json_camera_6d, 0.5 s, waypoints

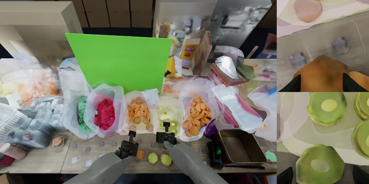R 183 317 899, 1 15 99, 100 6 -2, 77. L -47 351 822, 10 15 98, 97 20 -13, 53. Base. Camera 943, 0 -63 -78
{"right": {"position": [0.183, 0.317, 0.899], "rotation": [0.060, -0.987, 0.152, 0.998, 0.057, -0.023], "gripper": 0.077}, "left": {"position": [-0.047, 0.351, 0.822], "rotation": [0.212, -0.968, 0.132, 0.973, 0.196, -0.126], "gripper": 0.053}, "base": [0.000, 0.000, 0.000]}

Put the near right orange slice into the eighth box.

{"right": {"position": [0.180, 0.316, 0.899], "rotation": [0.060, -0.987, 0.152, 0.998, 0.057, -0.023], "gripper": 0.077}, "left": {"position": [-0.076, 0.408, 0.811], "rotation": [0.199, -0.969, 0.143, 0.976, 0.183, -0.119], "gripper": 0.051}, "base": [0.000, 0.000, 0.001]}
